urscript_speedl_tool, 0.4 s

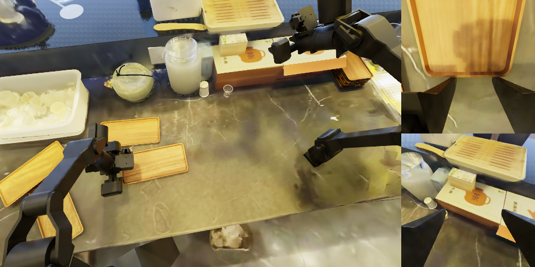R 267 449 535, -38 66 65, 86 -3 52, 86. L -305 717 173, 0 100 -1, 21 -1 -98, 56. Camera 732, 0 91 42, 100 0 0

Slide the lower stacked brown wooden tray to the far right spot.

speedl(in_tool([0.000, 0.000, 0.000, 0.00, 0.00, 0.00]), a=5) # right
rq_move(1) # right
speedl(in_tool([0.058, 0.004, 0.000, 0.00, -0.01, -0.06]), a=5) # left
rq_move(88) # left
